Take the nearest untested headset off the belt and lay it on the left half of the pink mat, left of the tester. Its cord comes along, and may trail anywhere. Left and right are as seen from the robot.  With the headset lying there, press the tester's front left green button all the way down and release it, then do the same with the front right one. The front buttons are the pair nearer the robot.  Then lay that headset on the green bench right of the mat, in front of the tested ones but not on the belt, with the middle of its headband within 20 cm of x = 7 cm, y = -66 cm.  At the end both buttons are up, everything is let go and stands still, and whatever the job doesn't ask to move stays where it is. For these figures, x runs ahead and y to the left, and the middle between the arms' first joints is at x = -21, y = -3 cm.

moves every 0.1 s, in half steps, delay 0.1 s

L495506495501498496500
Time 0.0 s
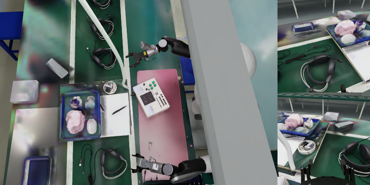C571 R480829416409526468467499594070e618822421 L489830252420558517522502598069e614819254

L491512492502496490500
L482520485501494484500
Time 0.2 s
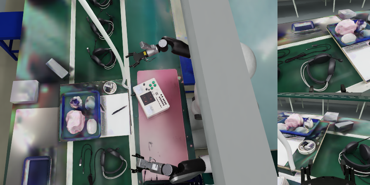C571 R480829416409526468467499594070e618822421 L489831252421560516521500598069e613819253

L476524477502490478500
L469528472503488472500
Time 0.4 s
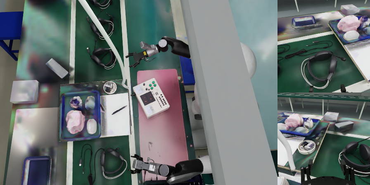C571 R480829416409526468467499594070e618822421 L487834250426565515518498598069e608818252

L469534470503488470500
L477516482501492484500
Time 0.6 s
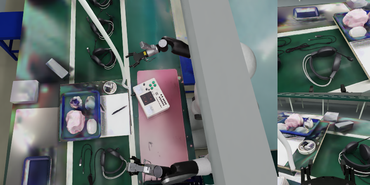C571 R480829416409526468467499594070e618822421 L484837248431571514514494599069e602815248

L484532467499488473500e465408394
L477540461500486465500e437400409
